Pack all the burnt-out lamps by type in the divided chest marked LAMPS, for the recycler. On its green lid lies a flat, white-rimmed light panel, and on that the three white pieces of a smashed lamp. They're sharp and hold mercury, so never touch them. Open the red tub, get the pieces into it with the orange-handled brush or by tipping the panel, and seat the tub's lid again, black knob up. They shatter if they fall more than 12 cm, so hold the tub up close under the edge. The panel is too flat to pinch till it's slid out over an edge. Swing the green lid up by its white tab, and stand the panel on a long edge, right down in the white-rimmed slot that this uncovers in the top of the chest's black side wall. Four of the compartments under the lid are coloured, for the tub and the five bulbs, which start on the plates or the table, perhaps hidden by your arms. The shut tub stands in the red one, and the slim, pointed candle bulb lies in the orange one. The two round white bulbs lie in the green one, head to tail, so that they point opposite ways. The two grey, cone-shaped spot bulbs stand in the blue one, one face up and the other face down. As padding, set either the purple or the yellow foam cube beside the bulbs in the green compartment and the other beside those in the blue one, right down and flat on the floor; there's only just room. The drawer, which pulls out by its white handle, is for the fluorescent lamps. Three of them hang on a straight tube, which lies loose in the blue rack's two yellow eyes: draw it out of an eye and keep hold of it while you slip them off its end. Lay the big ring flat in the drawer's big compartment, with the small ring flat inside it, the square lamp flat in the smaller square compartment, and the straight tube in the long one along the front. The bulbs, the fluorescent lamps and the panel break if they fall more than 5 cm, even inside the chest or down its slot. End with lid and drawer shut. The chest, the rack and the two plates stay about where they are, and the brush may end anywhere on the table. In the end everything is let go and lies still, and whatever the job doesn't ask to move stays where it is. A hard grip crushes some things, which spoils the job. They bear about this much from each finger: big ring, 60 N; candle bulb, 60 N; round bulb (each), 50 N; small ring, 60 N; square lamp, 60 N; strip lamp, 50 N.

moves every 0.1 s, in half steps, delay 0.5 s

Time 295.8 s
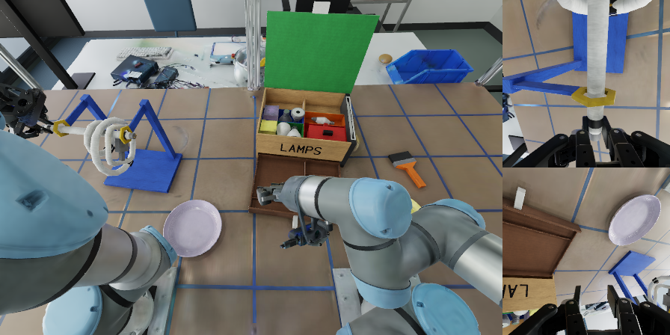C557 R506629317455574549412471462038 L348617364488593536486534407019

L458496507
L460496507
L466496507
L470496507
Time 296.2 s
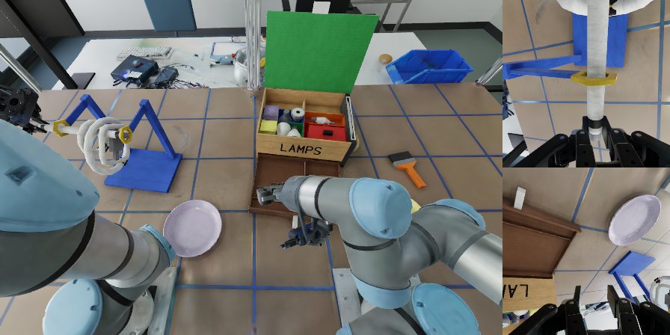C557 R506629317455574549412471462038 L343617365488593536486534407019

L472496504
L474496504
L476496504
L478498504
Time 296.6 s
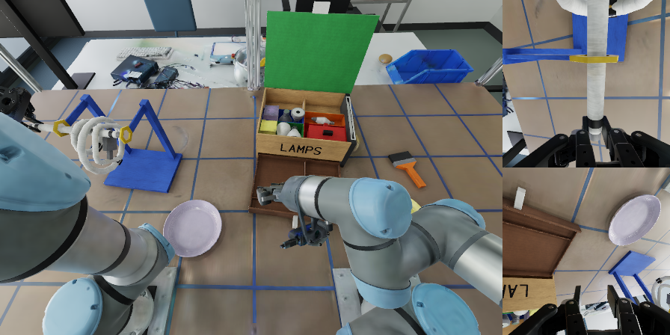C557 R506629317455574549412471462038 L339617365488593536486534407019

L480498504
L482498502
L484496502
L484496502
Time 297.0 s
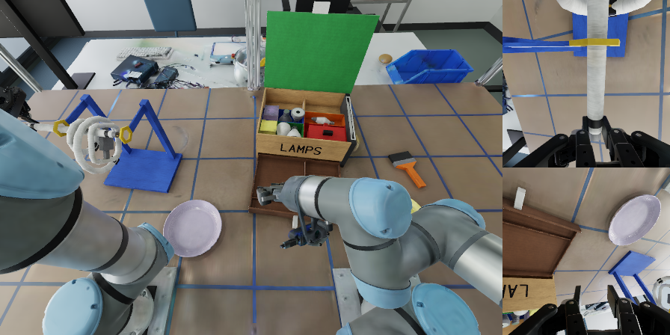C557 R506629317455574549412471462038 L335617366488593536486534407019

L486496502
L486496502
L488496502
L488496502
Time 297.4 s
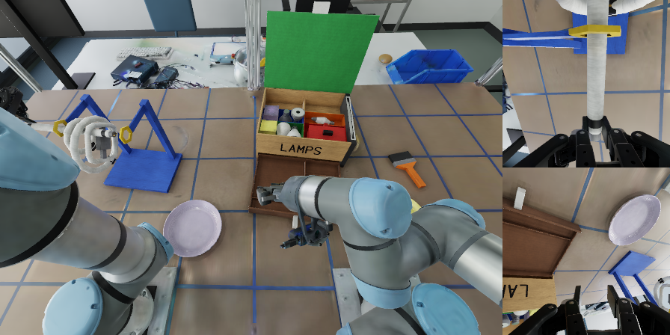C557 R506629317455574549412471462038 L333617366488593536486534407019

L490496502
L490498502
L490498502
L490498502
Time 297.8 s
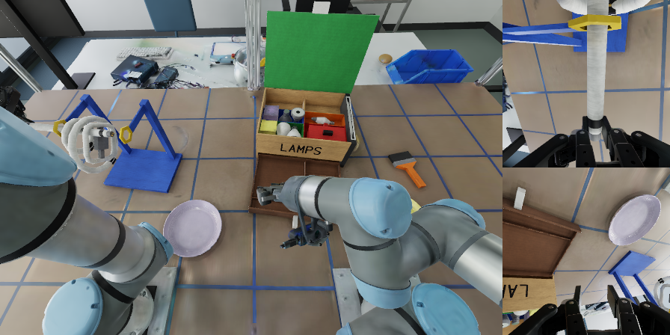C557 R506629317455574549412471462038 L331617366488593536486534407019

L490496502
L490496502
L490496502
L490496502
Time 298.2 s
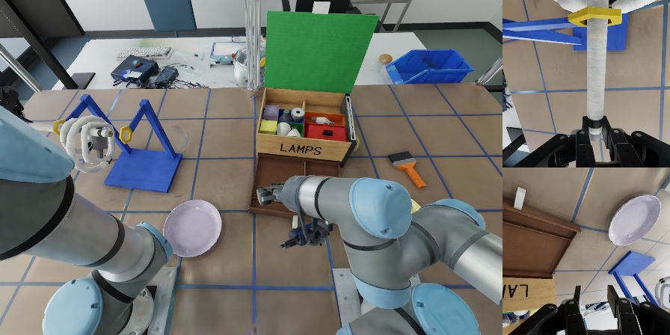C557 R506629317455574549412471462038 L330617367488593536486534407019

L492496502
L494496502
L496496500
L498496500
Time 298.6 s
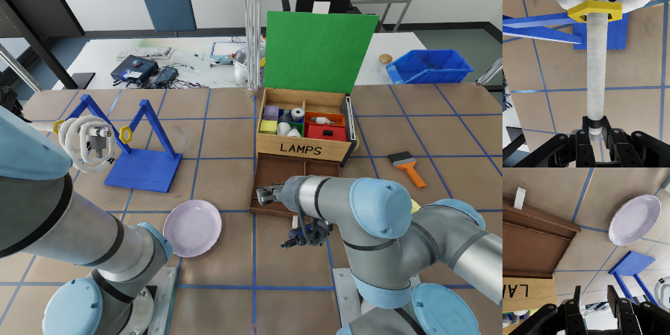C557 R506629317455574549412471462038 L329617367488593536486534407019

hold
hold
hold
hold
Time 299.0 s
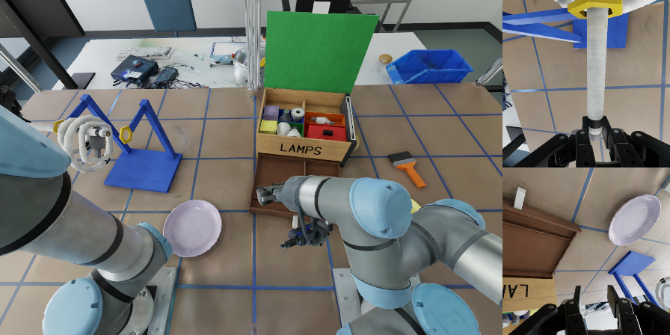C557 R506629317455574549412471462038 L329617367488593536486534407019

hold
hold
hold
hold
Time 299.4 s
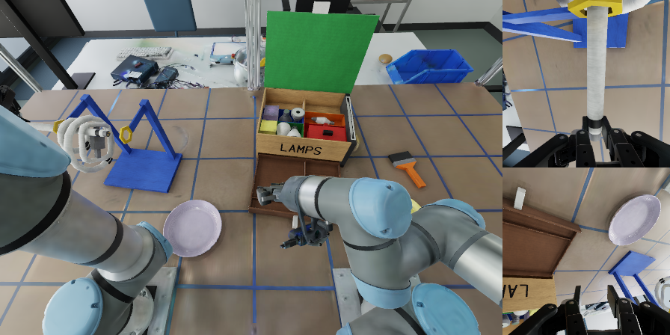C557 R506629317455574549412471462038 L328617367488593536486534407019

hold
hold
hold
hold
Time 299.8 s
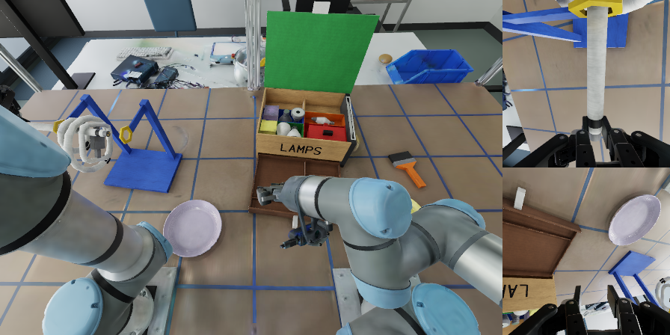C557 R506629317455574549412471462038 L328617367488592536485534407019

hold
hold
hold
hold
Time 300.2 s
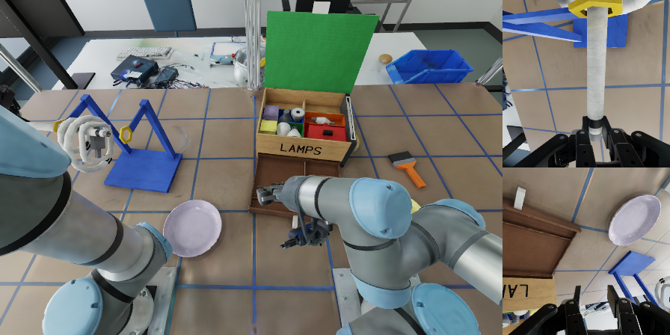C557 R506629317455574549412471462038 L328617367488592536485534407019

hold
hold
hold
hold
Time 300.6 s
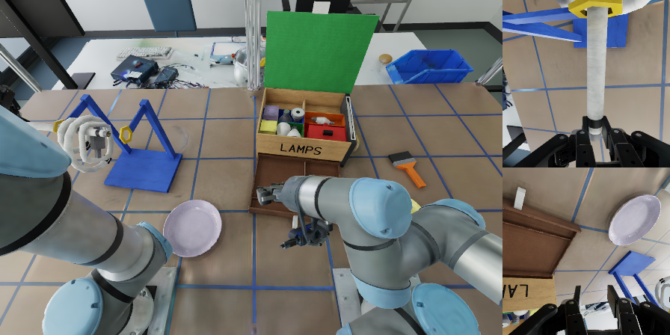C557 R506629317455574549412471462038 L328617367488592536485534407019

hold
hold
hold
hold
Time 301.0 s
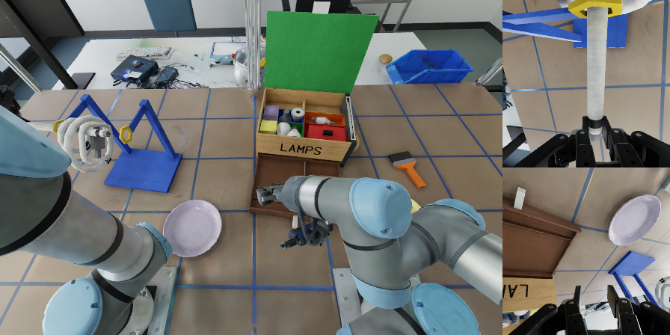C557 R506629317455574549412471462038 L328617367488592536485534407019

hold
hold
hold
hold
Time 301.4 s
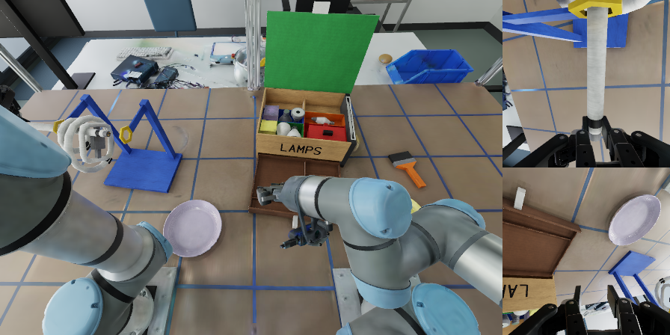C557 R506629317455574549412471462038 L328617367488592536485534407019

hold
hold
hold
hold
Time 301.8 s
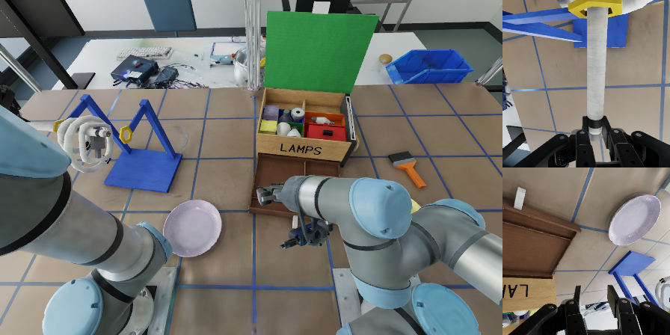C557 R506629317455574549412471462038 L328617367488592536485534407019

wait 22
R496496504
R482484516504498502500
R461466533510492506500
R433444555516488508500
R401426576524482512500
R370412592530476515500
R338404605536470519500
R310402611542466521500
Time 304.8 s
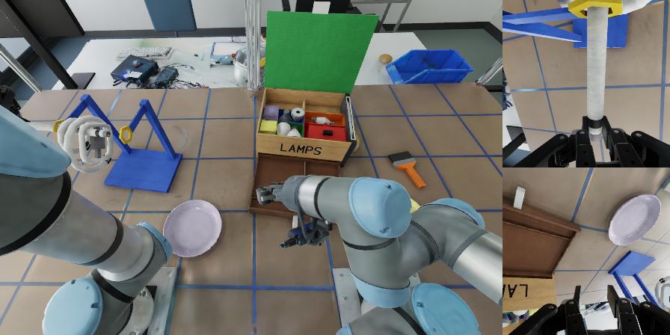C557 R506629318454574549412471462038 L328617367488592536486534407019

R284410612546462525500
R327434583536470519500
R311448575538468521500
R297464564540468523500
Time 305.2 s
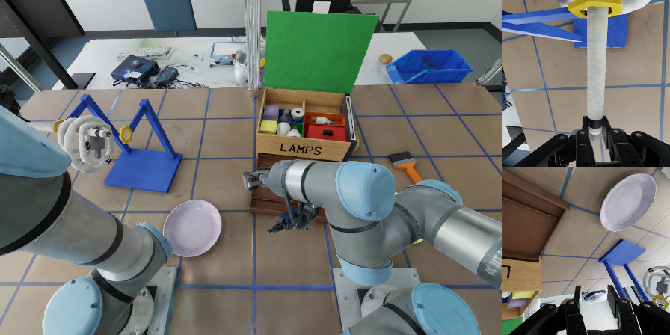C557 R495621326448567553416471454038 L328617367488592536486534407019

R273478554544464527500
R255498538549460529500
R250522514551460531500
R258546488551460533500
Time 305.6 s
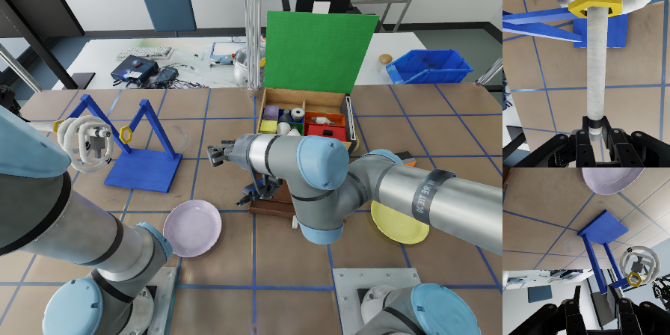C557 R475610338436554555425473439038 L328617367488592536486534407019

R275568464549462533500
R299584441547464533500
R327596427543466531500
R357600418536470527500
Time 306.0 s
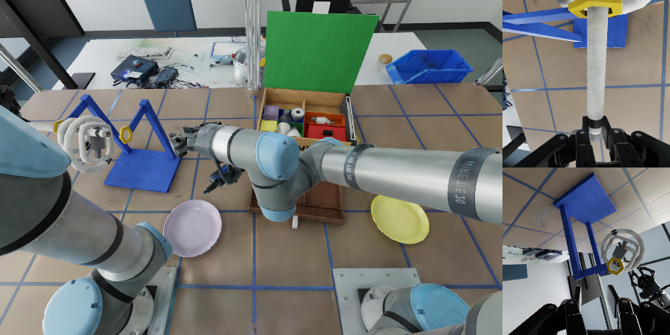C557 R447606346423536552439479424038 L328617367488592536486534407019

R387596418532474523500
R415582425524480520500
R441564441518486514500
R463542461512490510500
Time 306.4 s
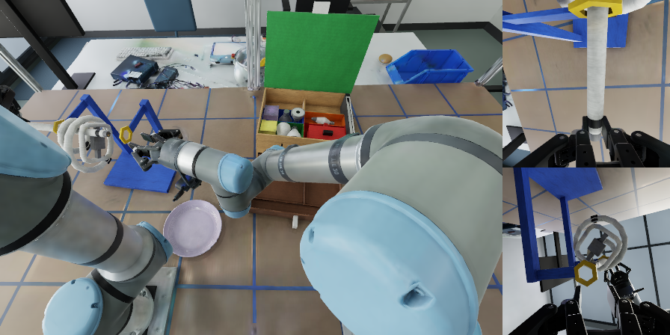C557 R419613344411514544454489412038 L328617367488592536486534407019

R480526476506494506500
R488514486
R494508492
R496504496
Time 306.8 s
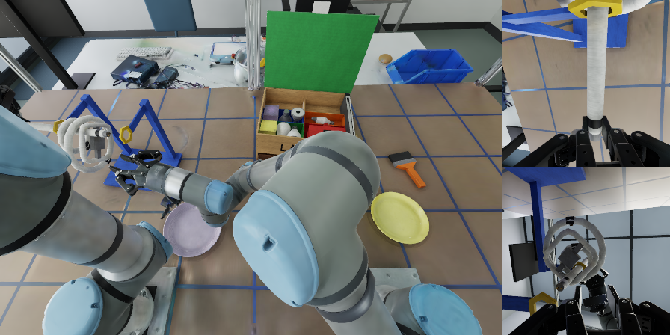C557 R404624335406499535465497406038 L328617367488592536486534407019

hold
hold
hold
hold
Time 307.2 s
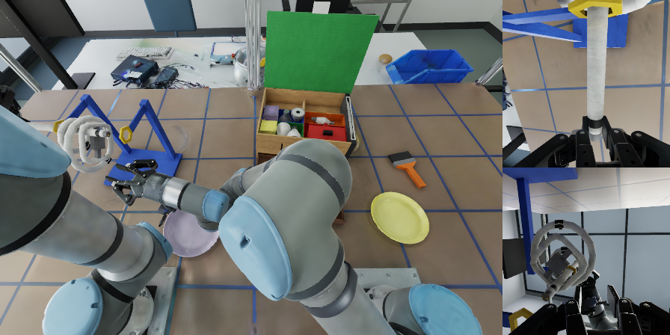C557 R401627331405495532468500405038 L328617367488592536486534407019

hold
R490500506
R480500514
R472502520
R464502525
R462502527
R460502527
R466502523
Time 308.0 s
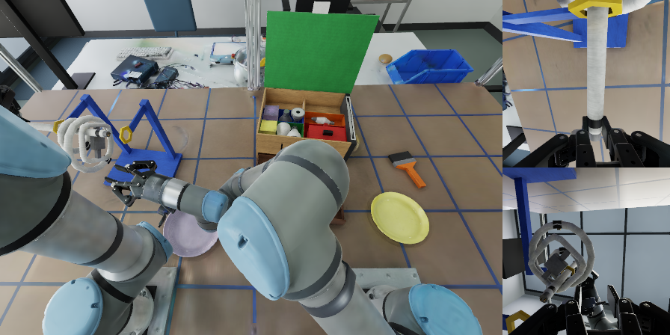C557 R400628331405495531469500405038 L328617367488592536486534407019

R466502525
R464502525
R462504527
R460504527502500502500
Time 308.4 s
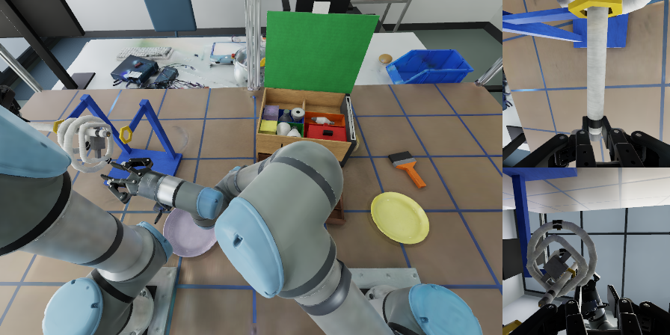C557 R396628333405495531469499405038 L328617367488592536486534407019

R460504527
R462502525
R466502525
R468502521
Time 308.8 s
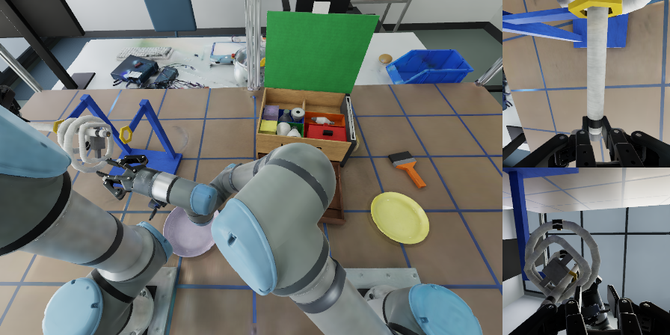C557 R392628336405495531469499405038 L328617367488592536486534407019

R470502517
R472502514
R474500510
R476500510
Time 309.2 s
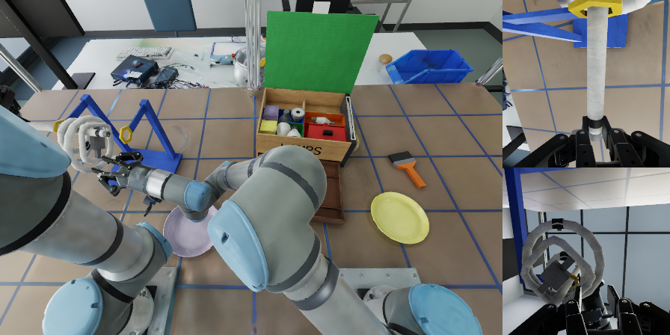C557 R387628339405494531469500405038 L328617367488592536486534407019

R478500508
R480500508
R482502506
R484502506
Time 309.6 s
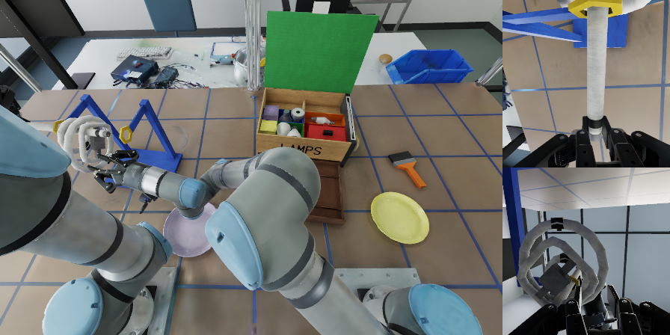C557 R384629341405493531469500405038 L328617367488592536486534407019

R486502506
R488500506
R488500506
R490500504
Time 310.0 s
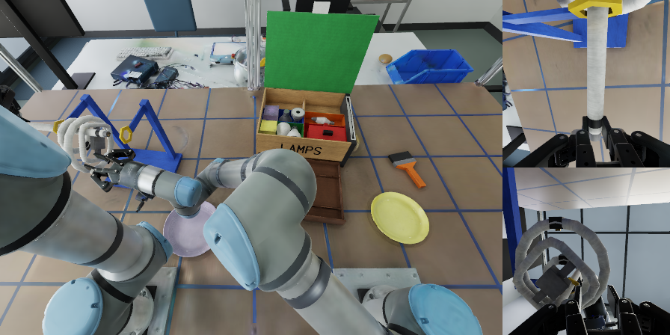C557 R381629342405493531469500405038 L328617367488592536486534407019

R490500504
R492500504
R492500504
R494500504
